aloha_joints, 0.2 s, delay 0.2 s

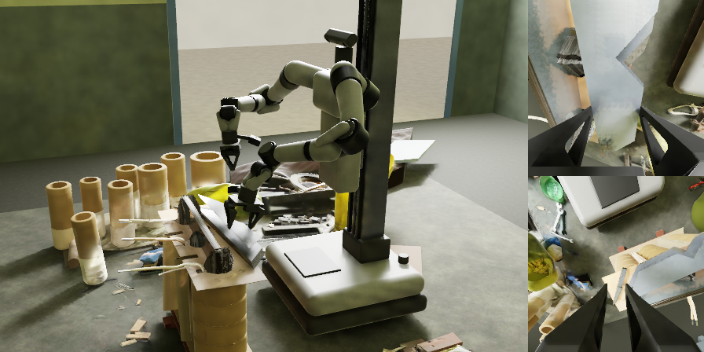R joints -16 59 -22 -136 -26 -22 -99, 350 -120 162, -6 8 -100, 38 92 5, 26. L joints -40 53 -67 -119 -12 59 -41, 414 164 62, 25 0 -97, -96 -10 -25, 70. Camera 905 1766 843, -32 -88 -34, -94 34 0
[-0.697, 0.924, -1.163, -2.082, -0.212, 1.024, -0.718, 0.78, -0.278, 1.027, -0.380, -2.381, -0.447, -0.392, -1.721, 0.29]

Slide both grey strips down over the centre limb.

[-0.580, 1.034, -1.158, -2.255, -0.314, 1.063, -0.331, 0.66, -0.479, 0.726, -0.600, -2.231, -0.566, 0.147, -1.736, 0.29]
